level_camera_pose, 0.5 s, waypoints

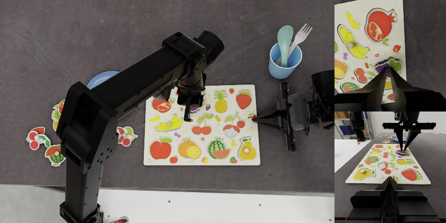R 123 829 264, -93 37 1, 1 0 100, 0. L -34 812 325, 1 100 1, 17 -1 98, 11. Camera 842, -12 93 34, 99 13 0
R531707316407537501501500600000 L492703331501600501517499598011

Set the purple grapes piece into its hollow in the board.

R532709316409540502502500600000 L491703331500600501518499598000
